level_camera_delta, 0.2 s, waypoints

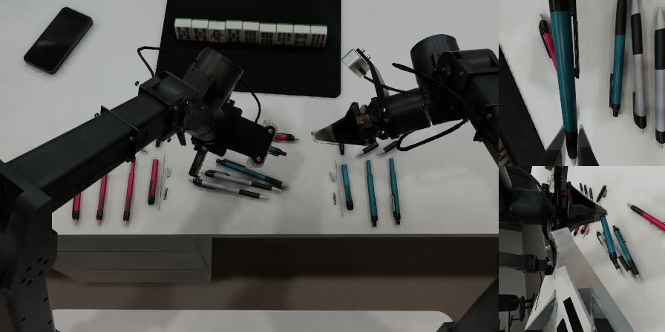R 118 675 320, -88 47 -7, 41 82 39, 29. L -35 771 370, 25 93 26, -38 35 -86, 10. Camera 850, 0 93 37, 100 0 0

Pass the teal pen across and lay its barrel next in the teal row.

R484508501501500499501 L515469495532514480490
